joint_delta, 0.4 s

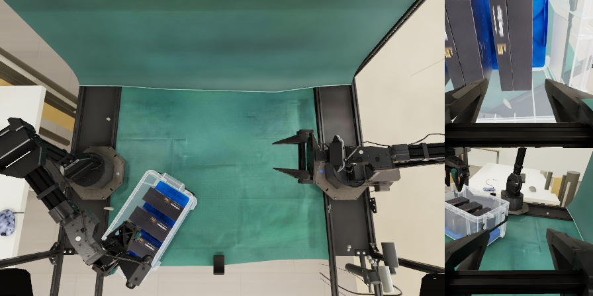R joints 0 -53 68 2 -15 -10, 4 -172 303, 0 100 0, 99 0 15, 65. L joints -52 -8 23 -1 75 -20, -247 280 177, -1 1 -100, -84 54 1, 64. Camera -167 -22 1058, 25 1 -97, 0 -100 -1

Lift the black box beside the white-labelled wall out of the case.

L512548528503426490500
